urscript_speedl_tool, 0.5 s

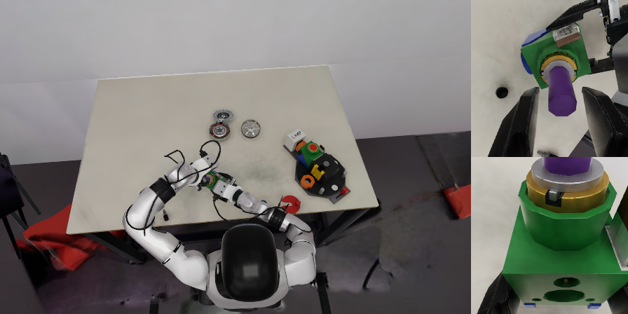R -71 976 447, -73 27 62, 49 -42 76, 63. L -107 875 414, 25 91 34, 60 13 -79, 35. Camera 1049, 0 87 50, 100 0 0

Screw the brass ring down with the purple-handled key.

speedl(in_tool([0.000, 0.000, 0.000, 0.00, 0.00, 0.00]), a=5) # right
rq_move(103) # right
speedl(in_tool([-0.002, -0.001, 0.005, 0.00, 0.02, -0.02]), a=5) # left
rq_move(148) # left
